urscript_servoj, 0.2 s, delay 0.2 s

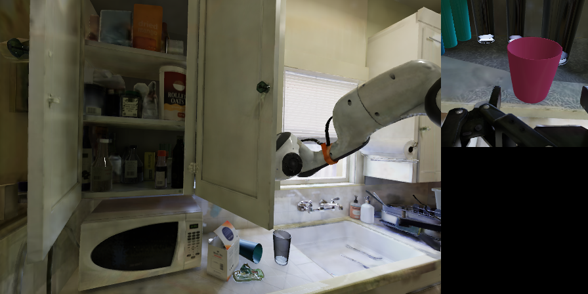R joints -1 0 -3 -112 -138 168 -39, 722 -30 609, 95 -20 -25, -21 -98 -1, 88. Camera 87 496 743, 84 -55 -1, -55 -84 3
servoj([-0.0171, 0.0037, -0.0517, -1.9610, -2.4098, 2.9289, -0.6812])
rq_move(1)

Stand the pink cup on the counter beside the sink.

servoj([-0.0129, 0.0124, -0.0612, -1.9503, -2.4141, 2.9534, -0.6884])
rq_move(0)
